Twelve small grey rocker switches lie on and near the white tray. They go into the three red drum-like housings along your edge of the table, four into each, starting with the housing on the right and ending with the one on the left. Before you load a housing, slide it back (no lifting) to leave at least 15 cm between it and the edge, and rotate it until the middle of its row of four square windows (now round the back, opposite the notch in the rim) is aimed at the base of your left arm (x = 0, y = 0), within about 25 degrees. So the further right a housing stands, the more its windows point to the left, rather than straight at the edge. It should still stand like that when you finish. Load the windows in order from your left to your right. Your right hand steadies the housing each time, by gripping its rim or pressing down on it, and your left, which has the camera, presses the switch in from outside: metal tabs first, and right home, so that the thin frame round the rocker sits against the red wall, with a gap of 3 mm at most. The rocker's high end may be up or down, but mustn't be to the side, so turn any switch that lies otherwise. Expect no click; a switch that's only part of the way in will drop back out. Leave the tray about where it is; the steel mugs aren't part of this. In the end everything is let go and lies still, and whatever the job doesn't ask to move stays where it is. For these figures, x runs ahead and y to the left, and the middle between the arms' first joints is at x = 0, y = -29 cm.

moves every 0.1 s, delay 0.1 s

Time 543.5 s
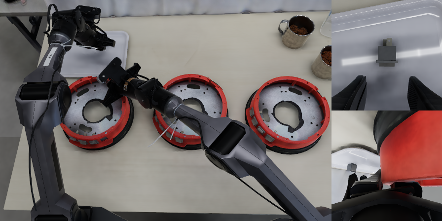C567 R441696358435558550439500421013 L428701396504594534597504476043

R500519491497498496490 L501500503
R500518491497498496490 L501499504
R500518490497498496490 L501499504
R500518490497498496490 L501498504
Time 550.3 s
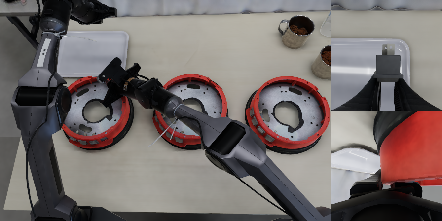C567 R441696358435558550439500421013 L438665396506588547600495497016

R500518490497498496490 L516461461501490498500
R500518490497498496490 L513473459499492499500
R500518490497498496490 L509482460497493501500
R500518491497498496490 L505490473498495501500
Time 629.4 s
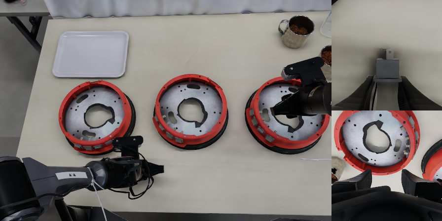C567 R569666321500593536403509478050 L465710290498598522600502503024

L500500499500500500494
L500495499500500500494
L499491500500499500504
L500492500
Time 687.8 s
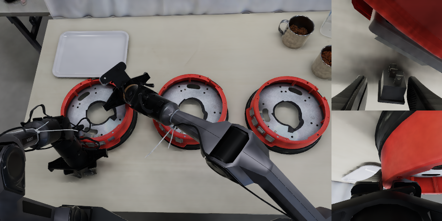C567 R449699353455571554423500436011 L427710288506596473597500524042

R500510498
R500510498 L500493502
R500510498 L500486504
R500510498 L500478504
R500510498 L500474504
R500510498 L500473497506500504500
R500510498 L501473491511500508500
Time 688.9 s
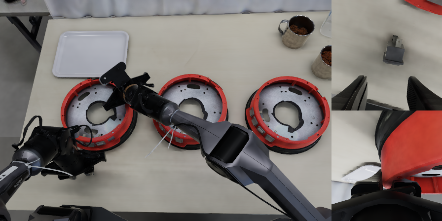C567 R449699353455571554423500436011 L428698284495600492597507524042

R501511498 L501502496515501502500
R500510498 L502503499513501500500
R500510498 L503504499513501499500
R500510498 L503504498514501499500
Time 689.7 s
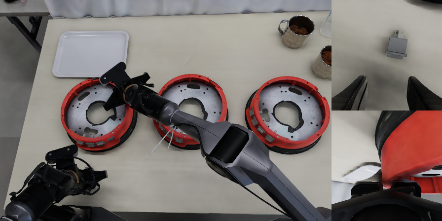C567 R449699353455571554423500436011 L428702280493598518597502525042

R501510498 L502498503
R501510498 L502498503
R500510498 L502499503
R500510498 L502499503
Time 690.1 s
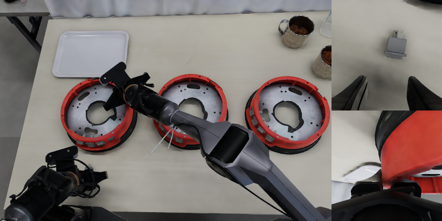C567 R449699353455571554423500436011 L428702280493598519597502524042

R500510498 L501499502
R501510498
R500510498
R500510498
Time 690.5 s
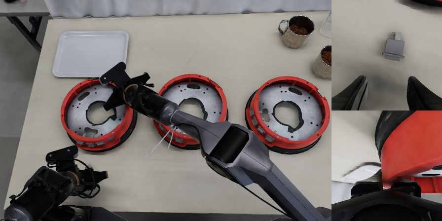C567 R449699353455571554423500436011 L429702281494598520597501524042

R501511498
R500510498
R500510498
R500510498 L501501503500504500500
R500510498 L501503506499509501500
R500510498 L502504509498513501500
R500510498 L502505509497514501500
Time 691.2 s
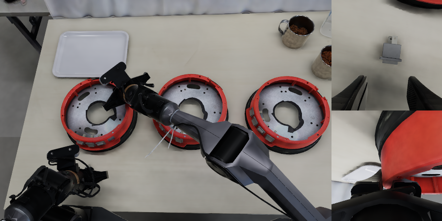C567 R449699353455571554423500436011 L429702283495598522599502515042

R500510498 L502508507498509500500
R500510498 L502512506499504500500
R501510498 L501510503
R501510498 L500511500
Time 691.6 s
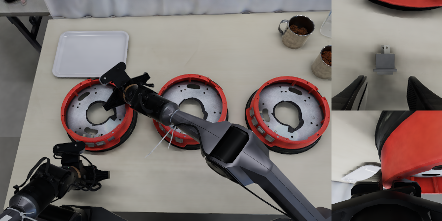C567 R449699353455571554423500436011 L430704285497598522600502506042

R500510498 L498512499
R500510498 L498513498
R501510498 L498512499
R501510498 L498509498
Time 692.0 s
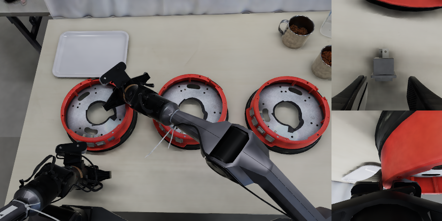C567 R449699353455571554423500436011 L429707286497598521600502506042

R500510498 L498508498498498500494
R500511498 L498510497498498500494
R501510498 L499509497
R500510498 L499506497
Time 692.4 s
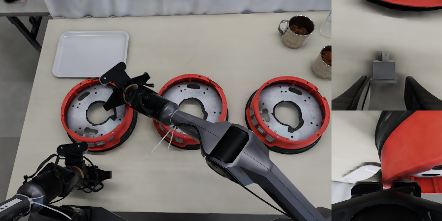C567 R449699353455571554423500436011 L429709286497598521600502506037

R500510498 L499504497
R501510498 L498503496
R501510498 L498503496
R500510498 L498503496
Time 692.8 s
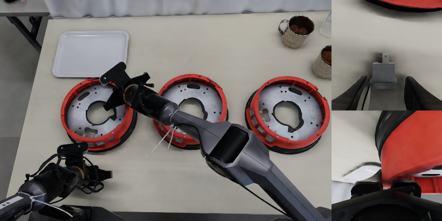C567 R449699353455571554423500436011 L429710286497598522600502507037

R500511498 L499503497
R500510498 L499502498
R501510498
R501510498
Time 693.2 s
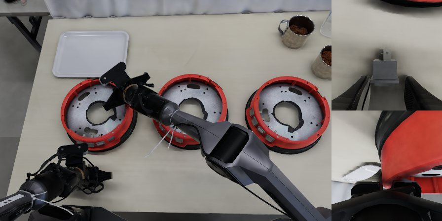C567 R449699353455571554423500436011 L429710285497598520600502508037

R500510498
R500510498
R501510498
R501510498
R501510498 L500500500500500500494
R500510498 L500500500500500500494
R501510498 L500500500500500500488
R501510498 L500500500500500500488
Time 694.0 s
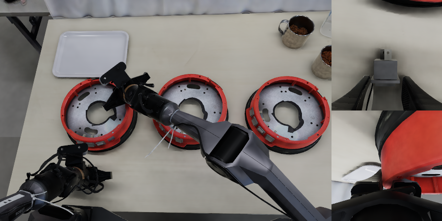C567 R449699353455571554423500436011 L429710285497598520600502508026

R500510498 L500500500500500500488
R500511498 L500500500500500500488
R501510498 L500500500500500500494
R501510498 L500500500500500500494
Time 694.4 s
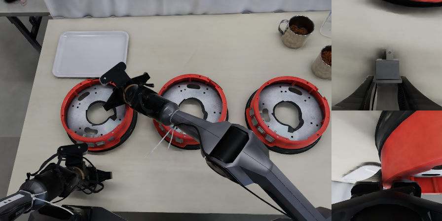C567 R449699353455571554423500436011 L429710285497598520600502508024

R500511498 L500495500500500500494
R500510498 L500491500500500500504
R501510498 L500492499
R501510498 L500494501
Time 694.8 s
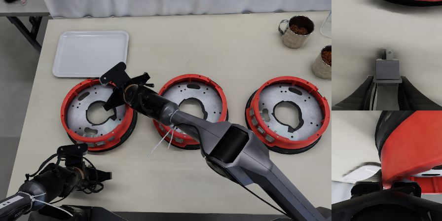C567 R449699353455571554423500436011 L429710284496598518600503508024

R501510498 L501496502
R501510498 L502496504
R500510498 L502496504
R500510498 L502496504
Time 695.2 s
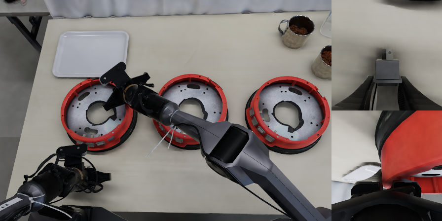C567 R449699353455571554423500436011 L429709284496598518600503508024

R501510498 L501497503
R501510498 L501498501
R500510498
R500510498
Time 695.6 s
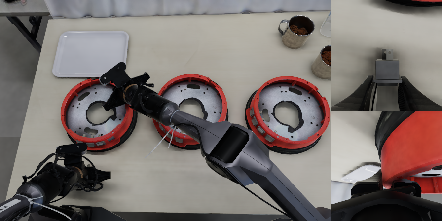C567 R449699353455571554423500436011 L429709285496598519600502508024

R501510498
R501510498
R500511498
R501510498 L501492502
R501510498 L501483504499499501500
R500510498 L511474510498491502500
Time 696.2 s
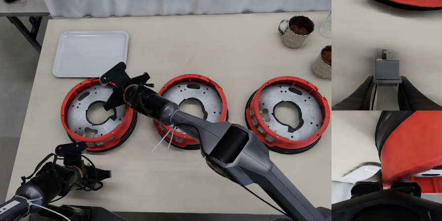C567 R449699353455571554423500436011 L429706286496598520600502509024

R500510498 L520469514497484503500
R501510498 L527472518500477504500
R500510498 L528478519502475505500
R501510498 L518489512501482505500
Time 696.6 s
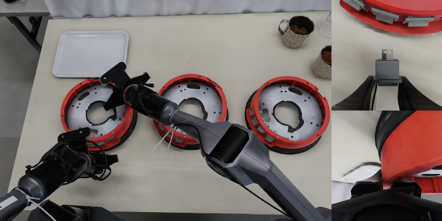C567 R449699353455571554423500436011 L438696293490598519596504528024

R501510498 L520492511504483505500
R500510498 L524493511506483506500
R500510498 L520495509505486505500
R501510498 L519500509507487503500
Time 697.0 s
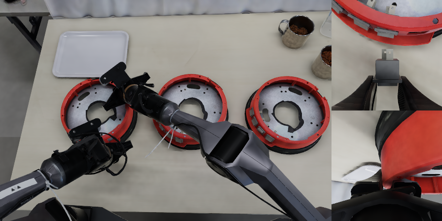C567 R449699353455571554423500436011 L447693297483596522589505546024

R501510498 L518506508507489503500
R501510498 L518508508507489503500
R500510498 L514506507506491502500
R500510498 L506509506504495502500
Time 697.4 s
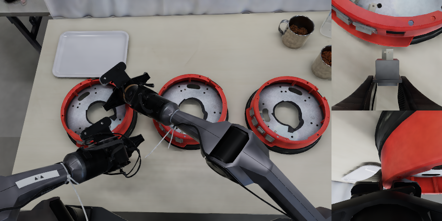C567 R449699353455571554423500436011 L453694299479594526583503555024

R501510498 L500511506502498502500
R501511498 L498512506
R500510498 L497512505
R501510498 L495513504
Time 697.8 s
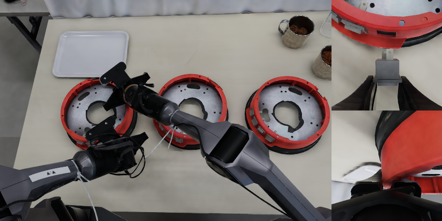C567 R449699353455571554423500436011 L454696301478594528582502557024

R501510498 L493512503
R500510498 L493509504
R501510498 L493507505
R501510498 L493506504
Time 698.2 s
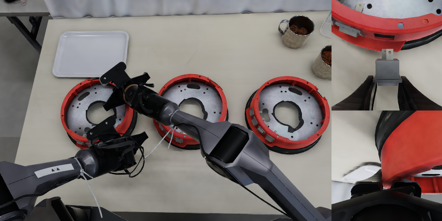C567 R449699353455571554423500436011 L453698302478594528582502557024

R501510498 L494505502
R501510498 L495504501
R500510498 L496504500
R500510498 L496505500
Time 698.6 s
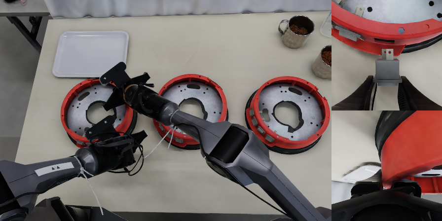C567 R449699353455571554423500436011 L453698302478594528582502558024

R501510498 L496505500
R501510498 L496504500
R501510498 L497502500
R500510498
